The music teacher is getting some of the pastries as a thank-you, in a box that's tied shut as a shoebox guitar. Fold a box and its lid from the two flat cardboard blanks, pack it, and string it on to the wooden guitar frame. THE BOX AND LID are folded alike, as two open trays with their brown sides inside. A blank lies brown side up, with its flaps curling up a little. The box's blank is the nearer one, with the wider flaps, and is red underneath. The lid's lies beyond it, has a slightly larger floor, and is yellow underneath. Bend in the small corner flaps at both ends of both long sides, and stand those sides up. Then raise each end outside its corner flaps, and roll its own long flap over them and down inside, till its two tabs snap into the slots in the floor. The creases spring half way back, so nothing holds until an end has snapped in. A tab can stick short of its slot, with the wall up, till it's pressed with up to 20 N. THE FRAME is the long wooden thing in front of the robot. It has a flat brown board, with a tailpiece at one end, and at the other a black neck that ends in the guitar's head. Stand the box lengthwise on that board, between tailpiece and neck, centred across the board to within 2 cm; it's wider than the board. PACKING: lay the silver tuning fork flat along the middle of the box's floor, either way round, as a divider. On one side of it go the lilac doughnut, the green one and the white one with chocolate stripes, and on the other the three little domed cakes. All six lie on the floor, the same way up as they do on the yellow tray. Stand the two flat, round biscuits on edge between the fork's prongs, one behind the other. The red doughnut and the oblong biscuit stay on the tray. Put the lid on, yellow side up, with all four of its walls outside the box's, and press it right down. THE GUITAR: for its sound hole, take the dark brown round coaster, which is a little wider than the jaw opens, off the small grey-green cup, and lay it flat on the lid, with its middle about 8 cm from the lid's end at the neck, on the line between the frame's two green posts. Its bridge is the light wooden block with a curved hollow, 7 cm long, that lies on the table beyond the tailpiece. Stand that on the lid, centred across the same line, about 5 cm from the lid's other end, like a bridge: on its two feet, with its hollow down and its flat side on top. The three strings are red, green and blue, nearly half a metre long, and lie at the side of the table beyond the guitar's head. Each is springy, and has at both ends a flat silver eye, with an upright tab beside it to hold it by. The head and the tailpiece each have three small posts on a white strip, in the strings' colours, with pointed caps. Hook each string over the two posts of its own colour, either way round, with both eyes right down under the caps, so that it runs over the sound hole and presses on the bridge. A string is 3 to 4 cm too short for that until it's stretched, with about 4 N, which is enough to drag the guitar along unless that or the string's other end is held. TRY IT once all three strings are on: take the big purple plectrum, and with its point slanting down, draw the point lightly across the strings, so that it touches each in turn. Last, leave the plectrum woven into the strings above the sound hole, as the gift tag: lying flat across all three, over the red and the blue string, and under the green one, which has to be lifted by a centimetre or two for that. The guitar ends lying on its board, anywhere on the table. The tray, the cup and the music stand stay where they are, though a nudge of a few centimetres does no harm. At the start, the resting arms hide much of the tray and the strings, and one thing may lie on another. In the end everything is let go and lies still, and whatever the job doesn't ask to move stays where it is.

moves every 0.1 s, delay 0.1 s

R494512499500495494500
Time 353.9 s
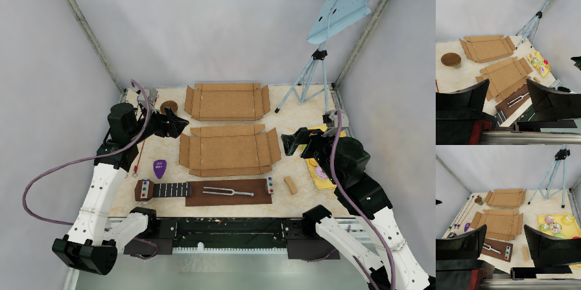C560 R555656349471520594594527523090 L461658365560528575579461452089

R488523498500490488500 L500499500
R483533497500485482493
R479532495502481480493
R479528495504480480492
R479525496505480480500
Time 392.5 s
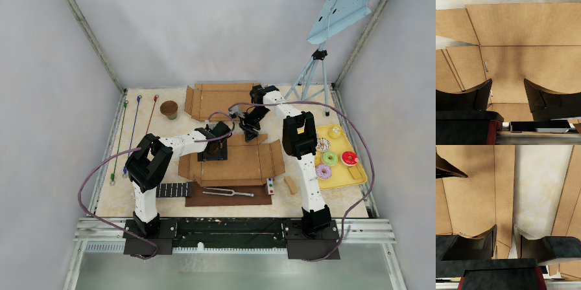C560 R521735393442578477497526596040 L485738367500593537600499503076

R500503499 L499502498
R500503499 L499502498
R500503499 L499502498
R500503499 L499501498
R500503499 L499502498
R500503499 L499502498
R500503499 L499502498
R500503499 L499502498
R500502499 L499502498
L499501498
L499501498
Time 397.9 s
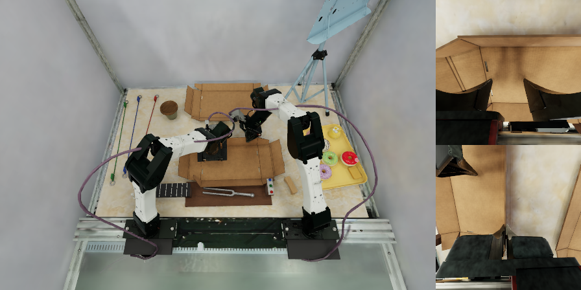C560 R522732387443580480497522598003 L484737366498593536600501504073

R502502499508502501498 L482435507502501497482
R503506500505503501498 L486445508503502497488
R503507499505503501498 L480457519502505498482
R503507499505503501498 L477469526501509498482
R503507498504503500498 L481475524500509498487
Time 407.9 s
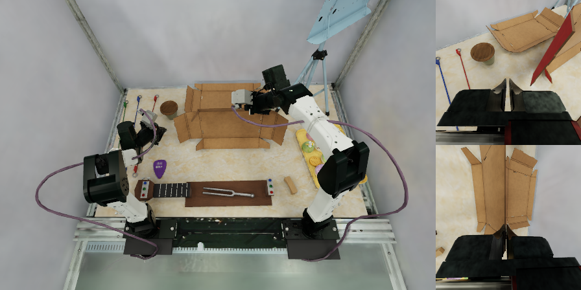C560 R524682393442572539500453588003 L432714393554527580584495445007

R496464509513499501498 L502506504508505495500
R495467509513499501498 L504508504510506494500
R496470509512499501498 L504507504512507493500
R495471509512499501498 L503502503510506495500
R495471509512499501498 L501497503508504497500
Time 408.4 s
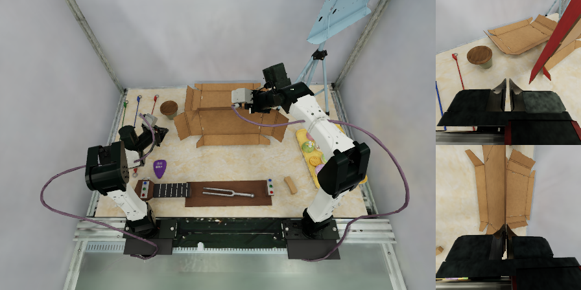C560 R524680393443572540500451587003 L434717395559518579581495441007

R495470509512499501498 L499495501506502498500
R495470509512499501498 L498498500504502499500
R495470509512499502498 L498502499
R495470509512499502498 L498506498
R495470509512499502498 L497508498
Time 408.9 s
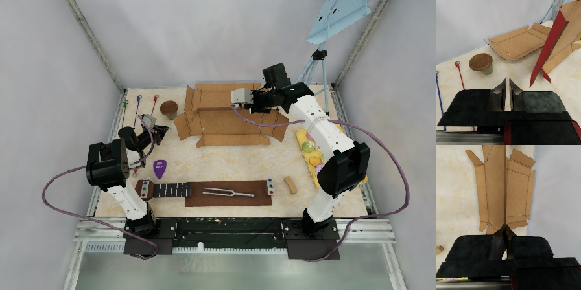C560 R524680393443572540500452587003 L435714396561511578579499439007

R495470509512499502498 L497509498
R495470509512499502498 L497509499
R495470509512499502498 L497509499
R495472509511499502498 L497509499
R496477508510499502498 L497509499
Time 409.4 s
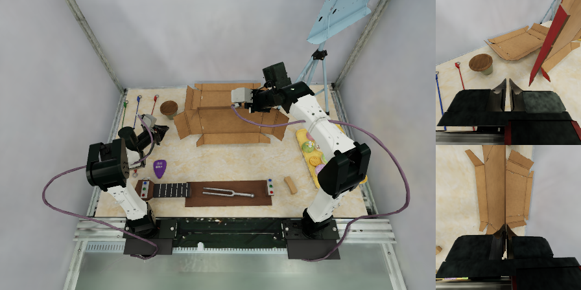C560 R524677394443571542499449586003 L435714396561510578579499438007

R497486507507500501498 L497510498
R499495505503500500498 L497509499
R499499504 L498506499
R499500504 L499503499
R499501504 L499502499
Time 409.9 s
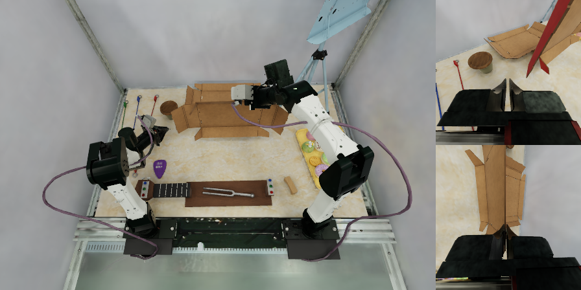C560 R523672395441567545499443582003 L434715395561511578579498438007

R499501504 L499503499
R499501504 L499503499
R499501504 L499503499
R499501504 L499503499
R499502504 L499503499
R499502503 L499503499
R499503503 L499503499
R499503503 L500502499
R499503503 L500502499
R499511504492500500498 L500502499
R499518506484500499498 L500502499
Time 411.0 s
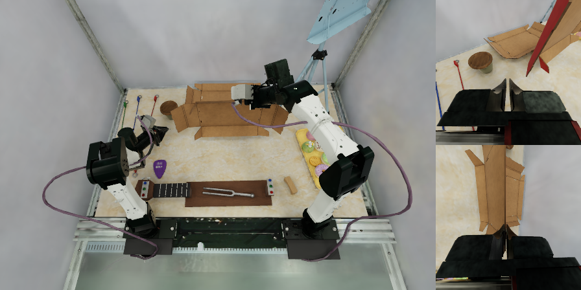C560 R523672395441567546499443582003 L434715395562511578579498438007

R499526506481500499498 L500502499
R501540501479500499498
R504547493482500499498
R505542493487501500498
R503537496492501500498
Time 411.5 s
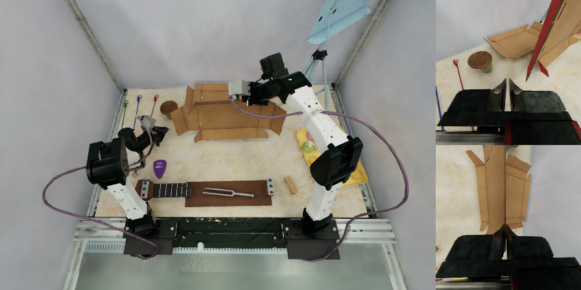C560 R521676398442572538497452588003 L434716395562511578579497438007

R502534500495501501498
R501525503499501501498
R502524503500501501498
R504523500501501500498
R506523498502502499498
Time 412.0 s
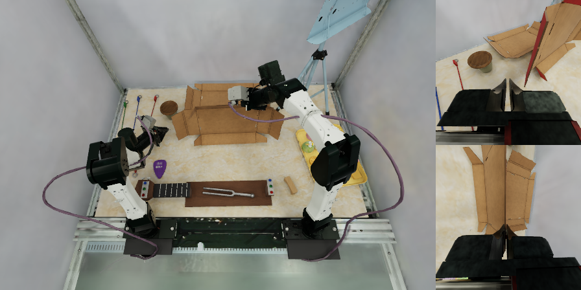C560 R521683399442572538497452587003 L434716395562511578579497438007

R506522498502502499498
R506522498503502499498
R505522498504502498498
R505524497504501498498
R504524496504501497498
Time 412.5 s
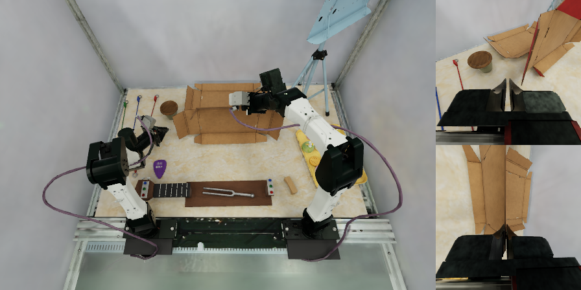C560 R521687399441568544499445583003 L434716395562511578579497438007

R504524496504501497498
R504524495508501497498
R504523494513501497498
R505522494518501497498
R504518497521501497498
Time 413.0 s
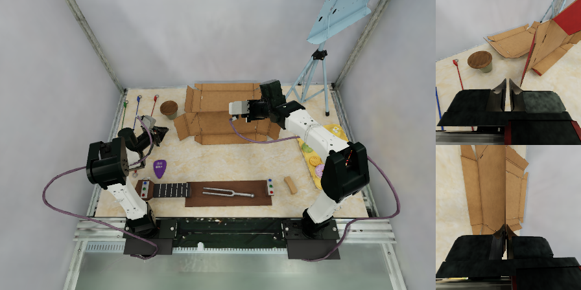C560 R521691398441562552498435576003 L434716395562511578579497438007

R504515500523501498498
R504514502523501498498
R504514501523501498498
R504513500523501497498
R504513499522502497498
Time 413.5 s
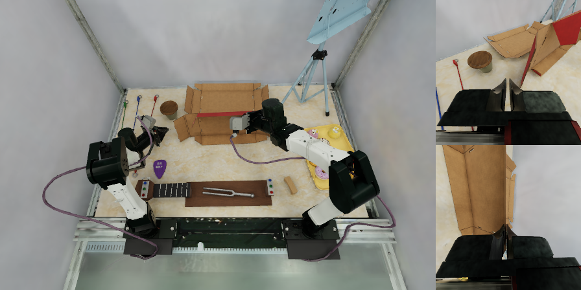C560 R521693396440545567498416554003 L434716395562511578579497438007

R504513499521502497498
R504513498521502497498
R505513498521502497498
R505514499521502498498
R505515499520502498498
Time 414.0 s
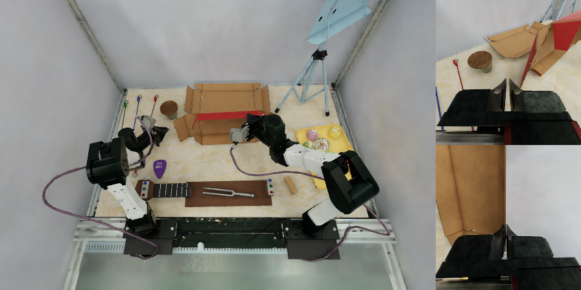C560 R521695395440526576498405531003 L434716395562511578579497438007

R505514498519502498498
R505513497519502497498
R505511497514502497498
R506510497509502497498
R506510496504502497498
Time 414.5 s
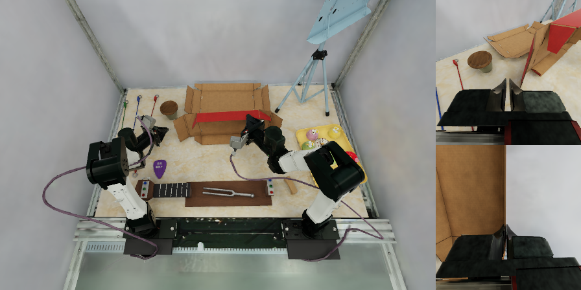C560 R521696396440508579498400509003 L434716395562511578579497438007

R507511496501503498498
R507516496499503498498
R507518496498503497498
R506519496497502497498
R506520496497502497498
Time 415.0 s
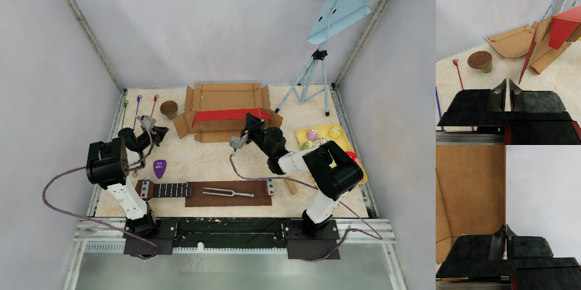C560 R521694396440504580499400504003 L434716395562511578579497438007

R506520496496502497498
R506520496497502497498
R506520496496502497498
R506520496496502497498
R506520496496502497498
R506520496496502497498
R506520496496502497498
R506520497496502497498
R505519498496502497498
R503518499496502497498
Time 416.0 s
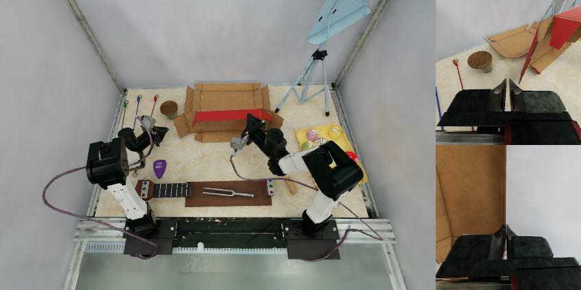C560 R521694395440503580499400503003 L434716395562511578579497438007

R503516500496501497498
R503516500496501497498
R502515499496501497498
R503515500496501497498
R503515500496501497498
R503515500496501497498
R502515500496501497498
R502515500496501497498
R502515499496501497498
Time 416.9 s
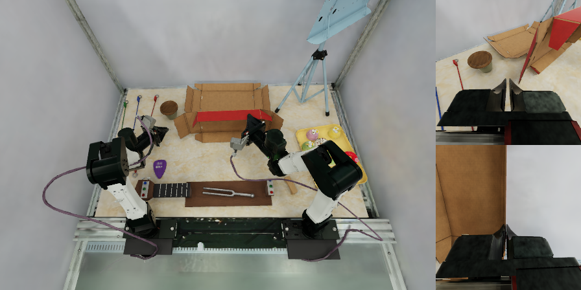C560 R522695395441504580499400504003 L434716395562511578579497438007

R502514499496501497498
R502513499497501497498
R502513499497501498498
R502513499497501498498
R502512500497501498498
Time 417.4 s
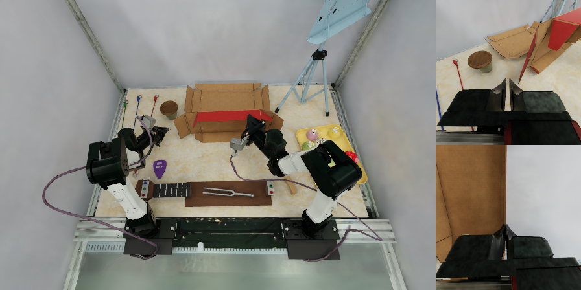C560 R522696395441504581499400504003 L434716395562511578579497438007

R502511500497500498498
R502511500497500498498
R501511500497500498498
R501511500497500498498
R501511500497500498498
R501511500497500498498
R502511500497500498498
R501510499497500498498
R501509499497500498498
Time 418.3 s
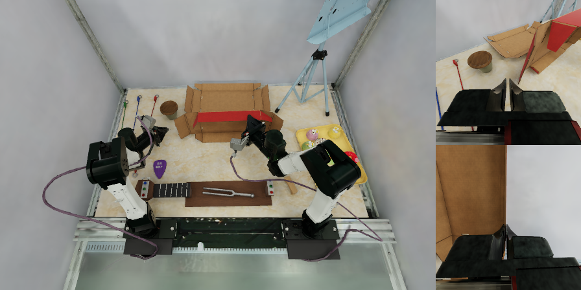C560 R522697395441504581498400504003 L434716395562511578579497438007

R501508499497500498498
R502508499497500498498
R502508499497500498498
R501508499497500498498
R502508499497500498498
R501508499497500498498
R501508499497500498498
R501508499497500498498
R501508499497500498498
R502508502497500498498
R502509505497500498498
R501508507
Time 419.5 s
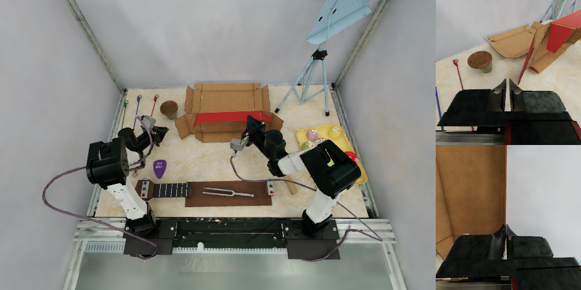C560 R522697395441505581498400505003 L434716395562511578579497438007

R501508509
R499508511
R498507512
R498507510
R498507507
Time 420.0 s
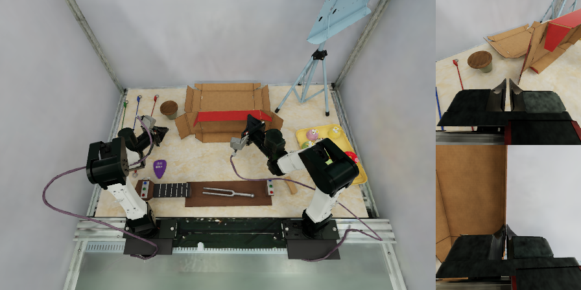C560 R522698396441505581498400505003 L434716395562511578579497438007

R498507505
R499507505498499498498
R499507505498499498498
R499507504
R499507502497499498498
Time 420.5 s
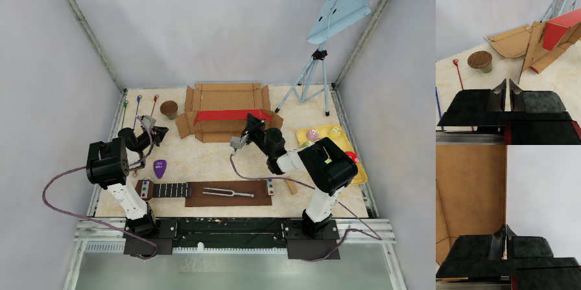C560 R522698397442505581498400505003 L434716395562511578579497438007

R499506502497499498498
R499507502497499498498
R499507503497499498498
R499507503497499498498
R499507503
R499507503
R499507502
R499507502
R500507501
R500507500
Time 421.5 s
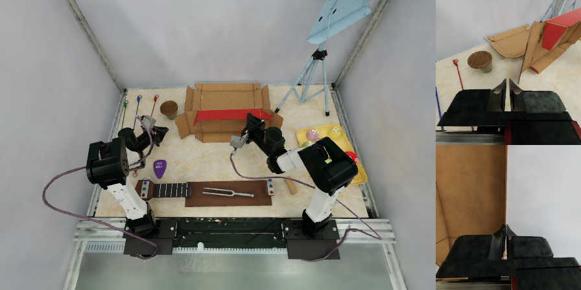C560 R522698398441505581498400505003 L434716395562511578579497438007

R499507500
R499506500
R499507500 L510506510499499500500
R499508500 L519512520498499500500
R499508499 L525515527
R499509500 L529506527500500500500
R499509499 L527495523
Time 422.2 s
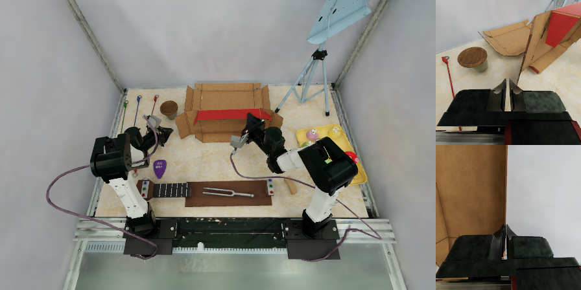C560 R522698398441506581498400505003 L439722398563515576578494437007

R499509499 L527489516504500500500
R499509499 L529488512504501500500
R500509499 L528490505503502500500
R500509499 L528491500503503500500
R499509499 L529491494503504499507
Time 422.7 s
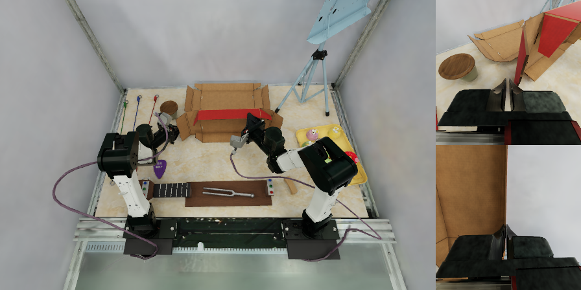C560 R522698398442505581498400505003 L449722400565515575576494435007

R499509499 L529491489503505499507
R499509498 L530490485503504499513
R499509499 L530489483503503499509
R499509499 L534487487503502499515
R497509498 L536483492504501499510
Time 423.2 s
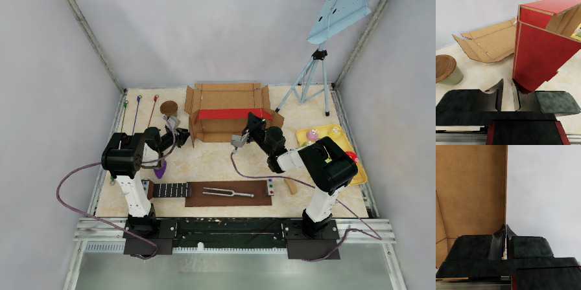C560 R523698399443505582498400505003 L459724395568516571573493432022

R497509497 L520482493505502499514
R495509497 L503482490505502499508
R495509496498498499498 L493482490505502499511
R495508496498498499498 L493481490505504499506
R495509496498498499498 L498481492506505499510
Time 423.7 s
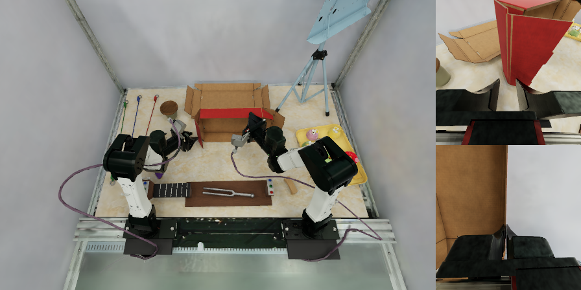C560 R524698399443505582498400505003 L464724391570517569571492430040

R495508496498498499498 L501483490506507499506
R495509496498498499498 L511485495505506499509
R495509496498498499498 L519485500506505500505
R495508496497498499498 L518484503506503500500
R495508496497498499498 L521484505506501500500
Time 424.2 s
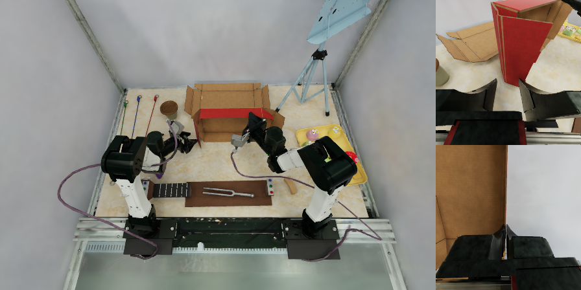C560 R524698399443505582498400504003 L464723388573516566568491427052

R495509496497498499498 L521484507506499500500
R495509496497498499498 L520484509506497500500
R495508496497498499498 L516483510506497499500
R495509496497498499498 L512483513506491499500
R494508496497498499498 L510483514506487499500
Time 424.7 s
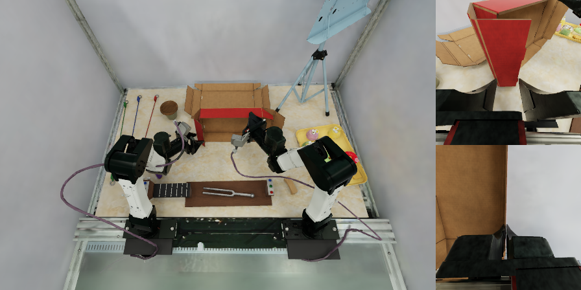C560 R524698400444505583498400504003 L470724387574516566567492427052

R494508496497497499498 L511483514506485499500
R493509495497497499498 L509484513505485499500
R491509494497496499498 L506484512505485499500
R490509494497495499498 L505485510505485499495
R490509494497495499498 L505484509505485499495
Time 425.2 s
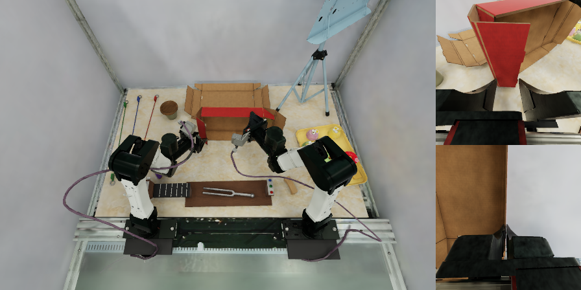C560 R525698400446505584498400504003 L473723390563517576577494437051

R489509494497494499498 L504484508505489499500
R489509493497494499498 L502484507505492498500
R489509493497494499498 L500484506504495498500
R489509493497494499498 L501484505505496498500
R489509493497494499498 L501484505505497498500
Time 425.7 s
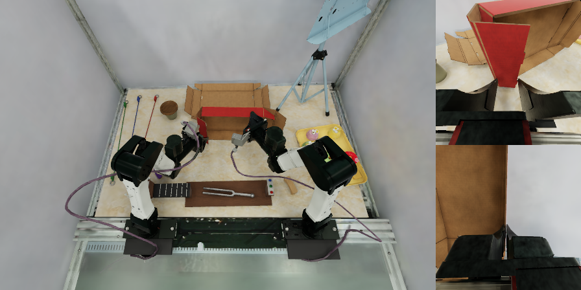C560 R525698400446505584498400504003 L474724391556518581582495444048

R489509493497494499498 L501484505505497498500
R489509494497494499498 L501484505505498498500
R489508494497494499498 L501484504505498498500
R490508494497495499498 L501484504505498498500
R490507494498495499498 L502484504505498498500
R490507494498495499498 L502484504505498498500
R490507494498495499498 L502484504505498498500
R490507494498495499498 L501484505505498498500
R490507494498495499498 L501484504505498499500
R490507494498495499498 L501484504505498499500
R490507494498495499498 L501484504505498499500
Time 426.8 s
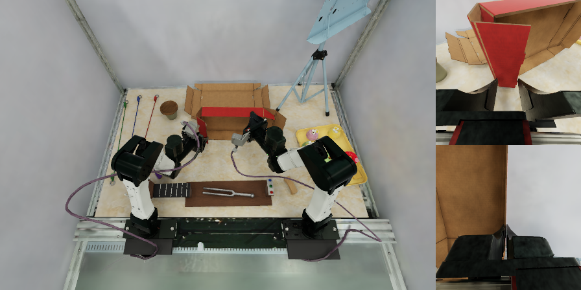C560 R525698400446505584498400504003 L474724391555518581583495445048

R491507495498495499498 L502484504505499498500
R493507495498496499498 L503484504505499498500
R495506496497497500498 L504483503505500498500
R497506497497498500498 L505483503505500498500
R497506497497499500498 L505483503505501498500
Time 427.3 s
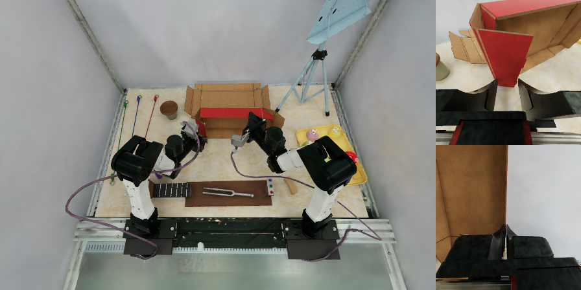C560 R524698400444505582497400504003 L473724391553518583584495447048

R497506497 L505483503505501498500
R497506497 L505483503505501498500
R498506497 L505483503505501498500
R498507497 L505483503505501498500
R498506498 L505484503505501498500
R499506498 L505484503505501498500
R499506498 L504485503505500498500
R500506499 L504487503504500499500
